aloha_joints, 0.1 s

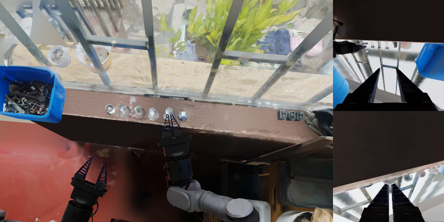R joints -55 -29 100 -77 71 77 -129, 489 -8 49, 91 38 16, -39 92 3, 9. L joints -7 55 -86 -110 -101 89 145, 273 197 39, 99 -13 10, 13 99 0, 49. Camera 240 -55 1071, 25 6 -97, 22 -97 0
[-0.128, 0.954, -1.509, -1.912, -1.759, 1.549, 2.528, 0.47, -0.960, -0.498, 1.746, -1.340, 1.240, 1.351, -2.256, 0.08]

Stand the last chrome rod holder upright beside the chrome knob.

[-0.128, 0.954, -1.509, -1.912, -1.759, 1.549, 2.528, 0.47, -0.938, -0.437, 1.757, -1.217, 1.263, 1.361, -2.216, 0.00]
